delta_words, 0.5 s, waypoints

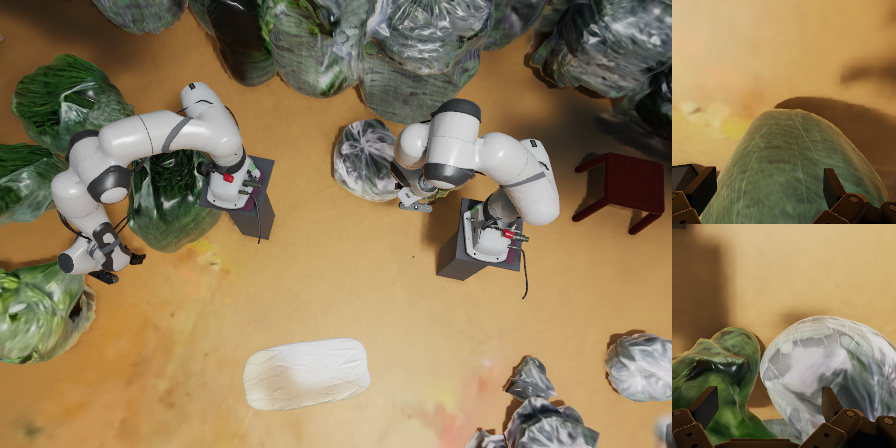R 335 1516 671, 4 94 34, -99 0 12, 88. L -797 1627 430, 18 92 35, -91 2 41, 88. Camera 1901, 2 95 32, 100 -2 0

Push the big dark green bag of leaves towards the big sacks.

R right 0 tipaway 0 open 1 L left 5 down 105 away 25 tipaway 6 cw 1 tipright 1
